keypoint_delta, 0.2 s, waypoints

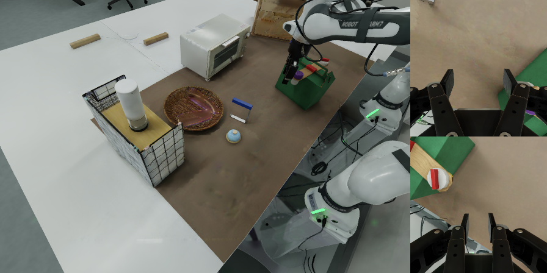R 706 460 964, -13 97 -19, 23 22 95, 28. L 372 512 680, 0 100 -1, 29 1 96, 65. Camera 716, 5 82 57, 100 -6 0

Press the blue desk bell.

R540505533483491490476495481 L472511470488499464513501542
